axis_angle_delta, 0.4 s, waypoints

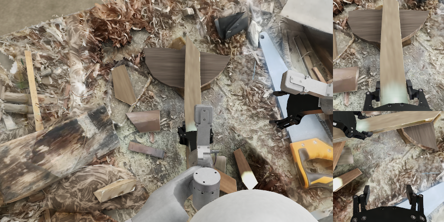R 316 -267 162, 27 55 -79, 90 -44 0, 70. L 344 -60 73, 71 -15 -69, -23 -97 -3, 49. Camera 127 79 1162, 25 -7 -97, -27 -96 0

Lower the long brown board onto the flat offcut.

right position: 0.0 -0.1 -0.1; rotation: 0.06 0.04 -1.00 0.5; gripper: 7.1
left position: -0.3 -2.0 0.0; rotation: -0.11 0.20 0.97 4.1; gripper: 3.4
